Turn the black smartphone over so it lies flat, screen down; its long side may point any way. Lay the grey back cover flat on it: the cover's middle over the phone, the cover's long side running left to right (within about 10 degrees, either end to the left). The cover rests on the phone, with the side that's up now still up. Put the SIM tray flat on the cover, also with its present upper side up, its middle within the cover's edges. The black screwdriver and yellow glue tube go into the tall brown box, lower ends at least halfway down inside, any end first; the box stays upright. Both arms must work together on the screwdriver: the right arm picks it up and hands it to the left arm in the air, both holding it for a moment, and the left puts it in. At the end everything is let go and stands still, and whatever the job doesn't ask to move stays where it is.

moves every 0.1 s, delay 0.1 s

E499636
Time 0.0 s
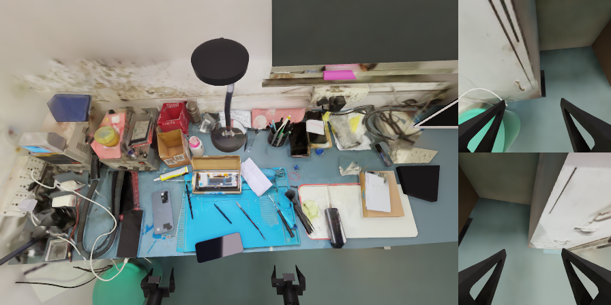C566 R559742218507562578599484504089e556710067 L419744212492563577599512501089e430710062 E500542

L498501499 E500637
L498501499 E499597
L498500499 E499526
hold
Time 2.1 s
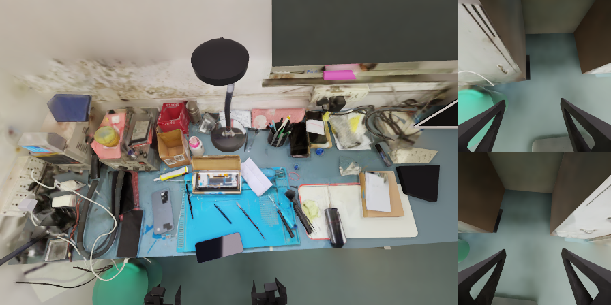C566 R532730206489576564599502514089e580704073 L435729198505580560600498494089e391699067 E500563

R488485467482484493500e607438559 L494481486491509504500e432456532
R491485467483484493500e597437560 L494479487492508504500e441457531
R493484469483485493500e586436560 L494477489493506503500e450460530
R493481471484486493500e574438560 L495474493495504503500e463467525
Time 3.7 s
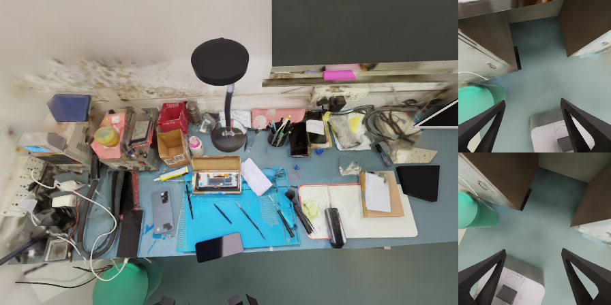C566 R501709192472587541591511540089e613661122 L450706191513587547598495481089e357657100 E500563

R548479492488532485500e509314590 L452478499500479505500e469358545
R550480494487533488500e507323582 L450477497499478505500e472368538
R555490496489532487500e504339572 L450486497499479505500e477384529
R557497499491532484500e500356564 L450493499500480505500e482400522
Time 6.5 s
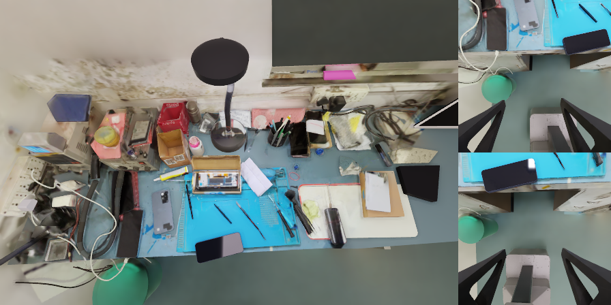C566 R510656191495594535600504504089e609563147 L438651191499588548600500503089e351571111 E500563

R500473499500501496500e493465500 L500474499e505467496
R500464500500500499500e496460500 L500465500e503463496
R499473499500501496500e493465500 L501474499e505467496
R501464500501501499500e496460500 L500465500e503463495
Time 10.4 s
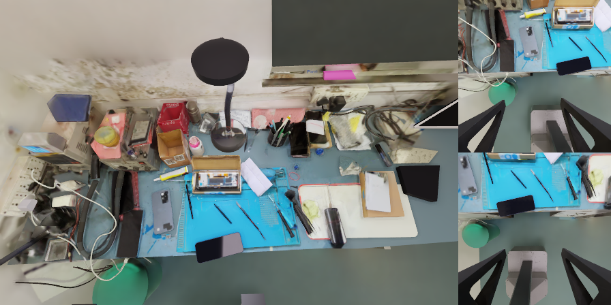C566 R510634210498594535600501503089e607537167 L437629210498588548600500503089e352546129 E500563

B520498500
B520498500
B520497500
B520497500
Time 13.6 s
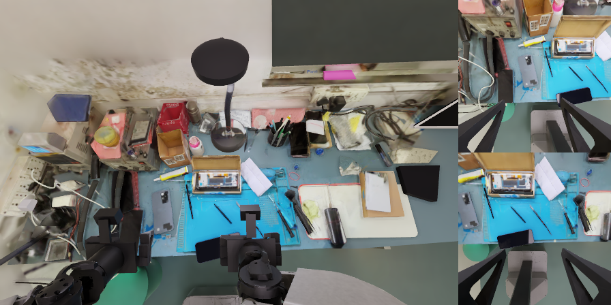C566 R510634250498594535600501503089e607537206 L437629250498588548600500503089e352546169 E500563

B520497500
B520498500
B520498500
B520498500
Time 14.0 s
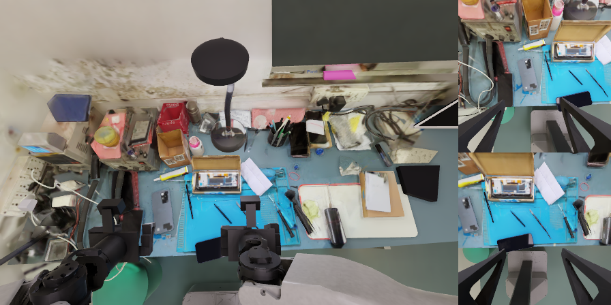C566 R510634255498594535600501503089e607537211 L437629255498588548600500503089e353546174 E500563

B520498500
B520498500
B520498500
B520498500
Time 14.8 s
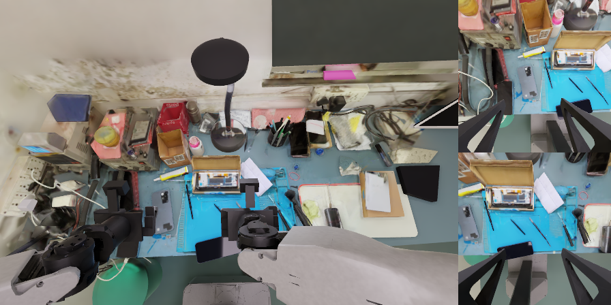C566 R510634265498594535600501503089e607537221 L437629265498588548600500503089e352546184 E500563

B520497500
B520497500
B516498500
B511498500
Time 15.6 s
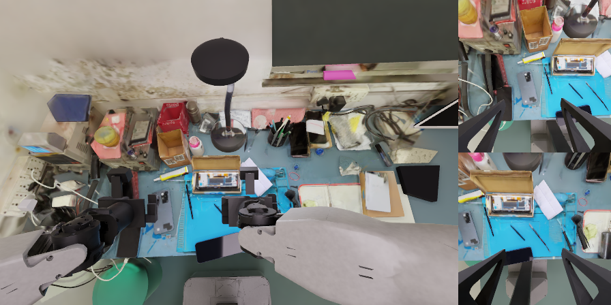C566 R510634271498594535600501503089e607537227 L437629271498588548600500503089e353546190 E500563

R503502499500499500460 L498503502500495497460
R506505498499498500460 L497508505499491494460
R511511496498497500460e510516482 L494514506498486492460
R515515495498497499477e512521477 L493518506497484491475
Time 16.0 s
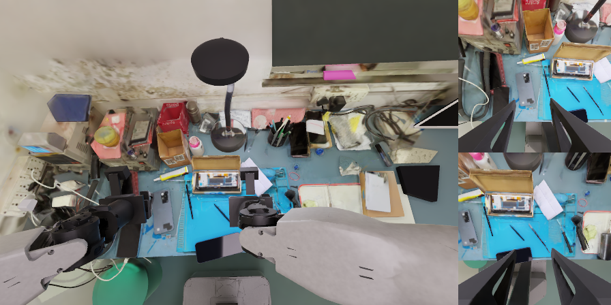C566 R511634271497594535600501506048e607538226 L436630273499588548599495511047e353547189 E500563

R520521491498497499493 L494519507497484491490
R522525487497496499500 L494519508497484491500
R521522491497495500500e513516475 L494519508498483490500
R520518496498496500500e512520473 L494519507498483490500
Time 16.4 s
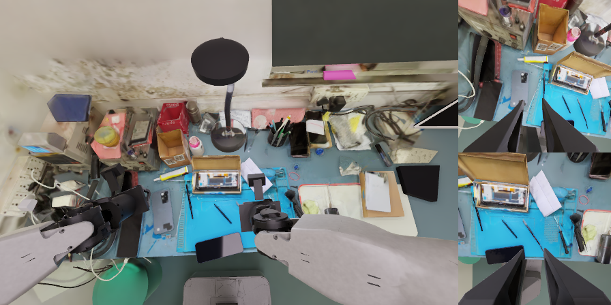C566 R519643269496594533599499513032e613545218 L434638278501589546591480537030e355551189 E500563

R521521493497496500500e512520472 L493520506497483490500e505509498
R525529485496496498500 L494520506497483490500
R523527485496495499500 L494518509497483491500
R520520492497495500500e508513478 L494517509497483491500
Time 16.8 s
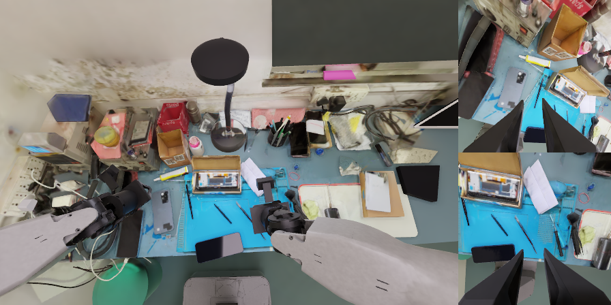C566 R526652266495596529598500519032e616551210 L431645281503590544576470558030e357556187 E500563

R520516498498496499500e507515476 L495519507497484490500e510523487
R521520495498496499500e507515475 L495520506498484490500e512528482
R524529483496495499500 L494525504497482489500e514531480
R522527483496495499500 L494530499495481489500
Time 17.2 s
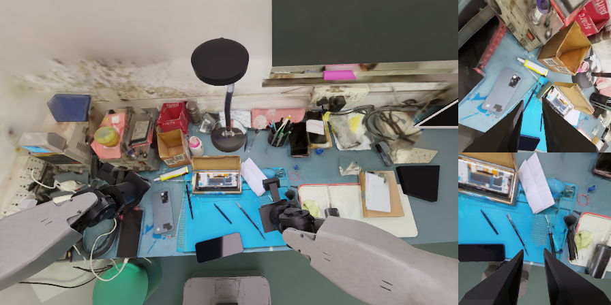C566 R533658266493596527597500526032e619554204 L428648288505589545556460572030e362563184 E500563

R521520492497496499500 L495530498495482489500
R520516498498496499500e504508484 L497526500496483489500e527540473
R520516497499495500500e503511481 L498525501496482489500e532542473
R521522490497495500500 L497528502496481488500e536541474
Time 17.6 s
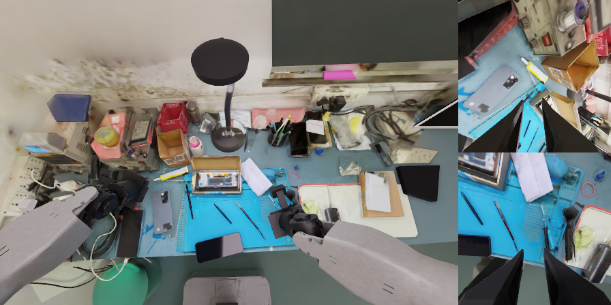C566 R539663267491596527595500533032e621556200 L425655292508589544533456583030e370576177 E500563

R524528481495496498500 L498531500495481488500e539539476
R522523488497496498500 L499533497495481488500e540535480
R517518496499496500500e500506491 L502530497495483489500
R515518498499496500500e498508491 L502525501496484489500
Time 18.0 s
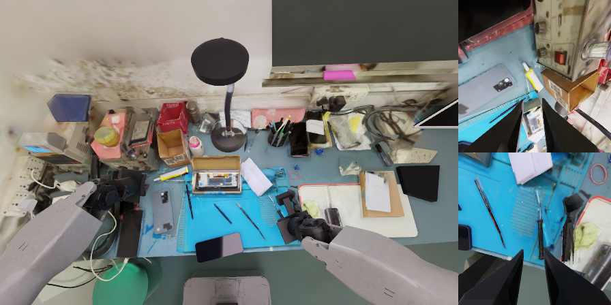C566 R547674262491597522592500539032e622558196 L422664294510589543503456590030e384588171 E500563

R513520495 L499521505497483489500e541523492
R509522490497498499500 L499518508497483489500e543521494
R504517494 L503523505497486490500
R500511499 L505524503497489492500
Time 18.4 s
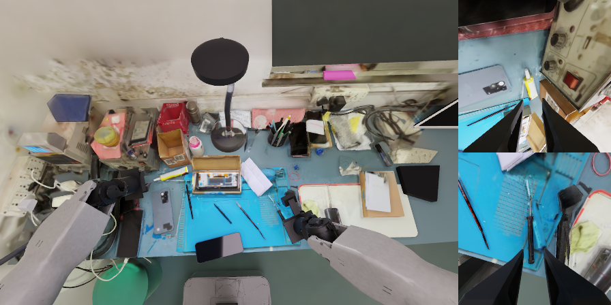C566 R553681261492598520591499541032e621560194 L419671299513589545477459588030e397596170 E500563

R499509500 L502520503498491494500e534510502
R499505499e496507495 L500509504499495497500e531509500
R499504499e497506494 L504508502
R499504496 L510511499
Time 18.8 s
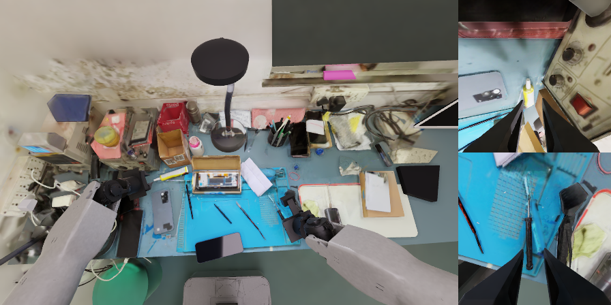C566 R553683262492597521591499541032e620562194 L418677300513589544468461587030e408599171 E500563

R499504495 L503509502499499499500e523504503
R499502498 L499505504e526504503
R499502498 L506505504
R499503498 L510508500
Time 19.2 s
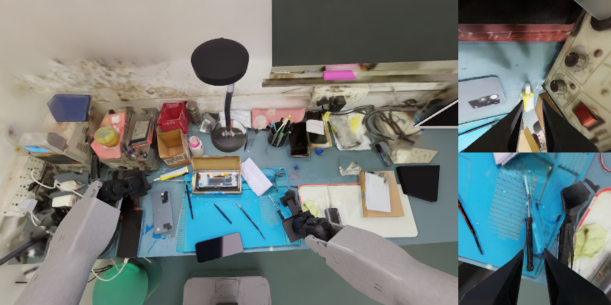C566 R553684262492598520591499541032e619563193 L418680301513589544467462586030e414601173 E500563

R499503498 L503507501e519501504
R499502498 L499503502e519501503
R498501498 L505500502
R498500498 L510500499
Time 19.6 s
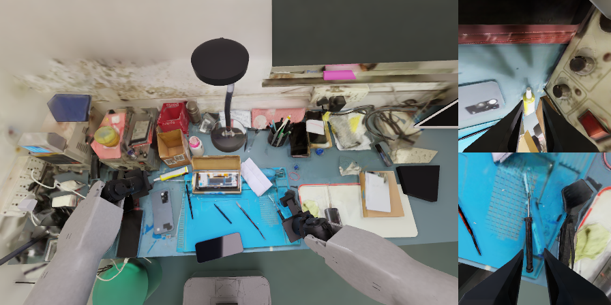C566 R553685262492598520591499541032e619564193 L417682301513589544466462586030e419601174 E500563

R499500498 L504500499
R499499498
hold
L500498500
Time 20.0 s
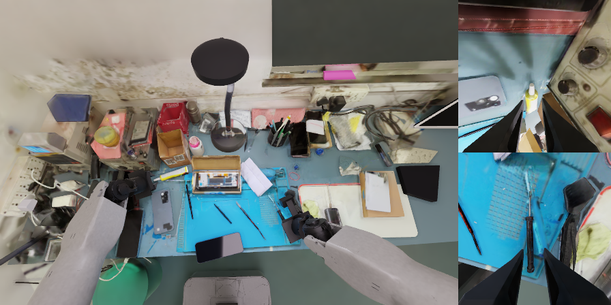C566 R553686261492598520591499541032e619564193 L419682301513589544467463587030e420601175 E500563

L501498500
L500498500
L500498500
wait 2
R498503499 L501505502
R495507498500499500500 L501510504
R495509497 L500512505
R495509497 L501510505501501499500e513497510
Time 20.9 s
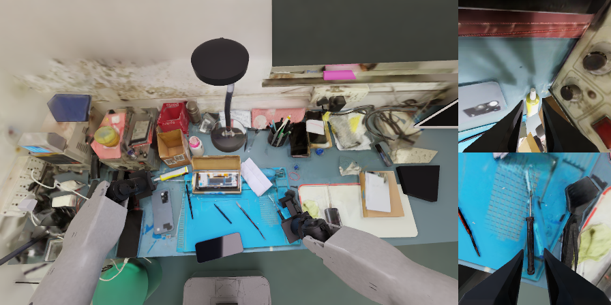C566 R552688261491598520591499542032e618565193 L418686302513589543467463587030e421601177 E500563

R499508499 L501508505e514497510
R500508501 L503509505
R500505501 L505505503
L502500503
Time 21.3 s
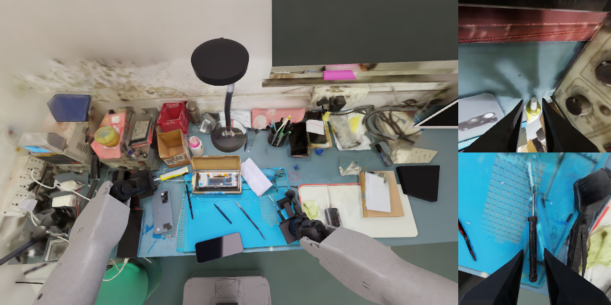C566 R552691261492598520591499542032e616567194 L418690303515589543467463587030e423600180 E500563

R499499500500500500468 L501498502500500500470
R500498500500500500468 L501497502500500500470
R499498500500500500482 L501497502500500500484
R500498500500500500487 L501498501500500500489
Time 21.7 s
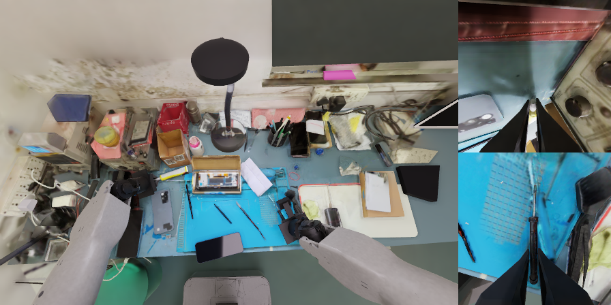C566 R552691260491598520591499542014e616567194 L418689303515589544467463587011e424600180 E500563

R500499500500500500487 L501498501500500500489
R500498500500500500487 L500498501500500500489
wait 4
R500486500 L501487495
R499473500 L502476491
R493464503502497504490e516486492 L500465494504503504490
R494461510504494506490e517483492 L497468493504506508490
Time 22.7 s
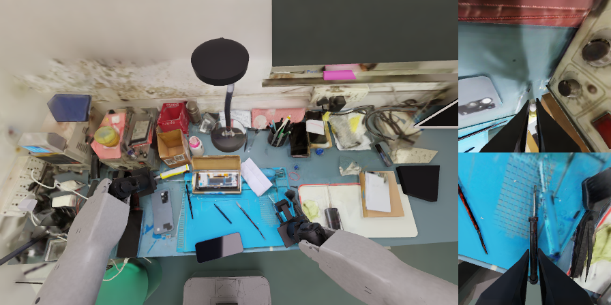C566 R548685258489598519590502544014e619565193 L421681303515588545469461587011e423601176 E500563

R487469512507491509490 L489470496506509512490
R481479509508489511490 L487469501507511514490
R478482509509487512490 L486468503508512515490
R476481509509487513490 L487467505508512514490
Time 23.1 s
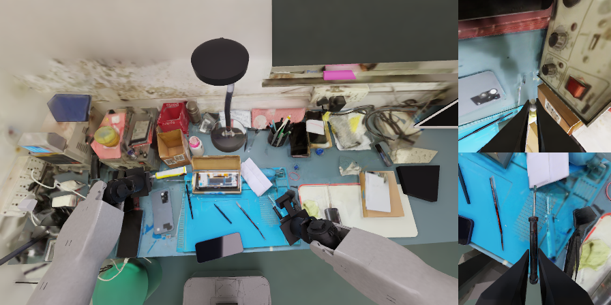C566 R542676262471592525581510558014e623560191 L418670302506587550490451587011e417602169 E500563

R476478513509488513490 L487467505508511514490
R477478514509488512490 L487468505508511514490
R479479514509487512490 L488467505508512514490
R478480512509487512490e498501500 L488469503507512514490
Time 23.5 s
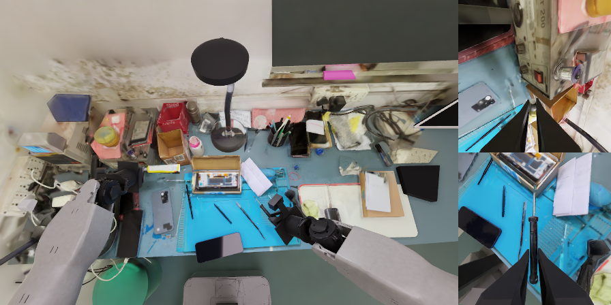C566 R530668265449581527566517573014e623559192 L415657305498581558514443581011e408601166 E500563

R478482512509488512490e496503500 L487469504507512514490
R477482511509488513490 L488468505507512514490
R476485506508487513490 L491468507507512515490
R475483509508487512490 L493469508507512515490
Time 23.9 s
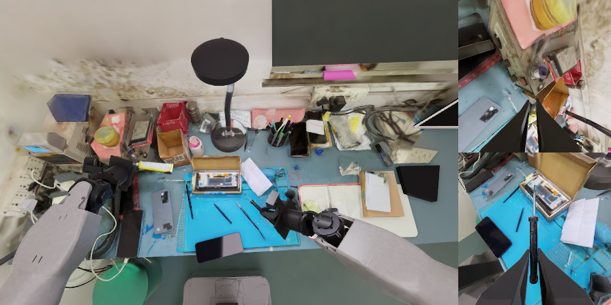C566 R522662268430567525548518586014e622560193 L412647306492575566539442571011e399598165 E500563

R475481513509488512490 L497471510506512515490
R474479514510488513490 L499470514506512515490
R474479513509487513490 L502470518505512515490
R475480513509487513490 L505472519505512515490
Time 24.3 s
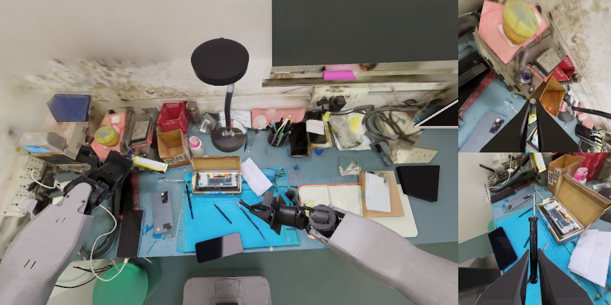C566 R512656270415550517529516594014e617563197 L413638310489569571562449560011e392594167 E500563

R475479515509488513490e481512511 L508475520504511515490
R474479514509488513490e478513511 L511477522503511515490
R473481511509488513490 L514479524502511516490
R473485506509487512490 L515480526502511516490
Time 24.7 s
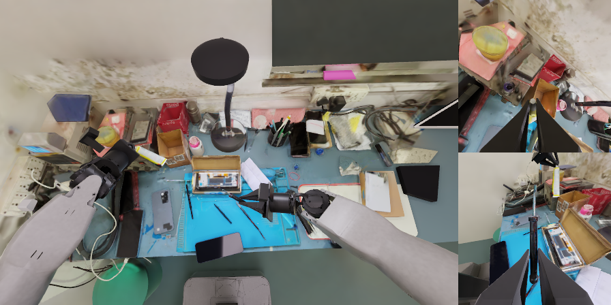C566 R503647275405532507509507599014e610567201 L419631318487564576581463546011e390591175 E500563

R477486507507489510490 L517483528501510516490
R481487508505492508490 L519485528500510516490
R489489509504497505490 L512488520500506510490
R495492508 L514489517500504507490e516499515
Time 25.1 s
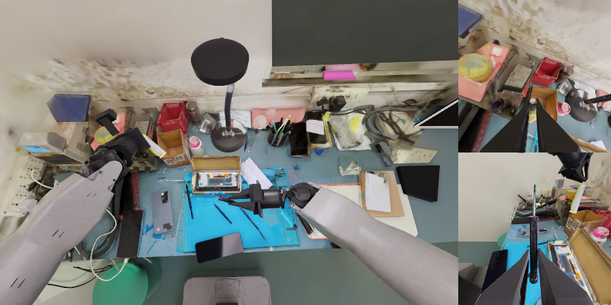C566 R495645275402521496496501600014e603571205 L425628327484562577592482534011e392588185 E500563

R500496503 L514493515500504507490e518501513
R502497502 L517499513499504507490
R502497502 L516500510499504506490
R501497502 L508495510500503504490
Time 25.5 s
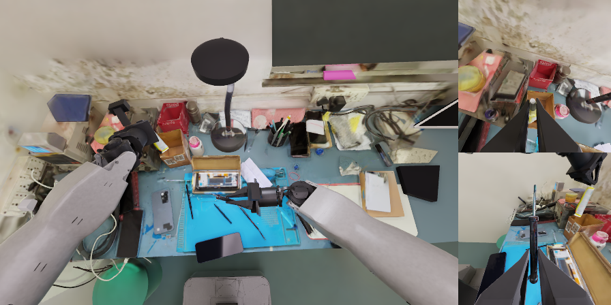C566 R495644275402520496496500600014e602571205 L430628331482561577595491529011e396587190 E500563

R500497502 L505494509500502503490
R500497502 L504495508500501503490e510500505
R500497501 L504496507500501503490e512501504
R500497501 L510499504499502502490
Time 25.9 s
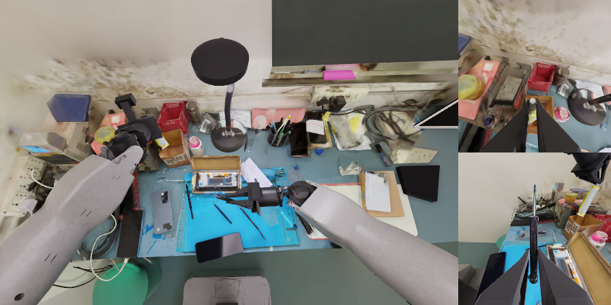C566 R495644275402520496496500600014e602571205 L430625335480560577596496528011e399587194 E500563

R500498501 L509500504499502502490
R500498501 L506499505500502503490
L504496505
L502495504e507501501
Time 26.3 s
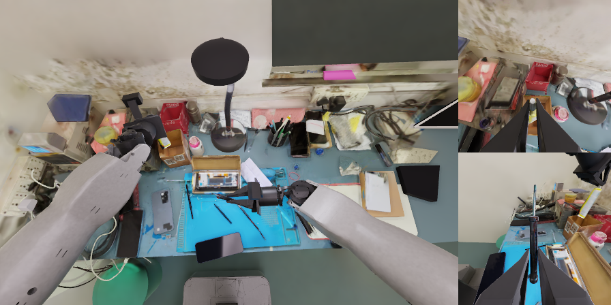C566 R495644275402520496496500600014e602571205 L433626336481560577597499525011e401587195 E500563

L500498501e506502499
hold
L501502498
hold
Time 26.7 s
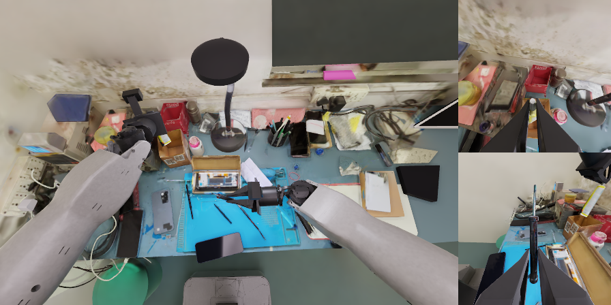C566 R495644275402520496496500600014e602571205 L434625337481560578597499525011e402587196 E500563

hold
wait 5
L500511500
L500524500
L499534499
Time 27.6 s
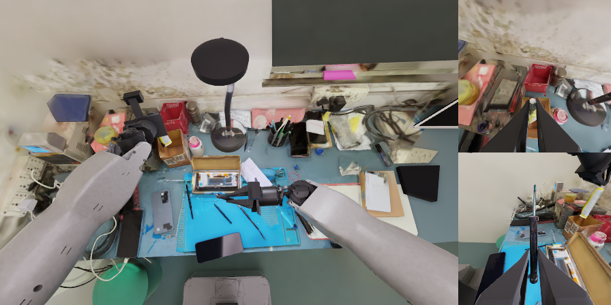C566 R495644275402520496496500600014e602571205 L433629337481560578597499525011e403588195 E500563

L501538498
L501528498
L500526499e514505498
L500524500e515504499
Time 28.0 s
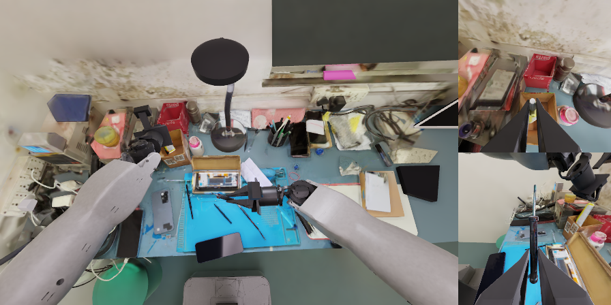C566 R495644275402520496496500600014e602571205 L433643336481560578597499524011e407589195 E500563

L502526499
L502515499
L501511500
L501510501
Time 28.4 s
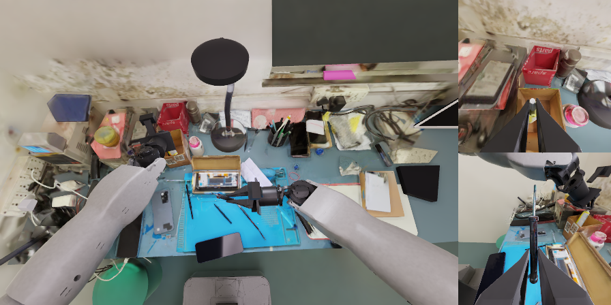C566 R495644275402520496496500600014e602571205 L433651336481561577597499525011e411590195 E500563

L501511501
L501507502
L501503503
L501501503
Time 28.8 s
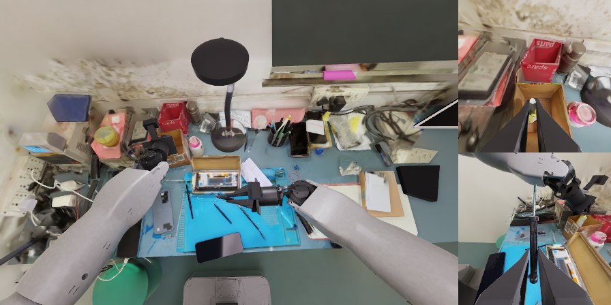C566 R495644275402520496496500600014e602571205 L433656335481561577597499525011e412591195 E500563

L501502503
L502504502
L501504502
L502500502
